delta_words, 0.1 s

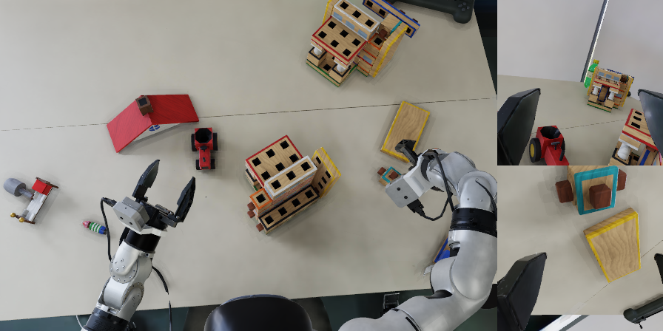R 326 875 293, -2 92 39, -66 -30 69, 83. L -131 775 240, 42 -25 87, 84 -26 -48, 75. Camera 950, 0 95 31, 100 0 0

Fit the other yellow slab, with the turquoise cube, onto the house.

R left 5 down 5 away 13 tipaway 1 ccw 6 tipright 9 open 1 L right 0 tipaway 0 open 1
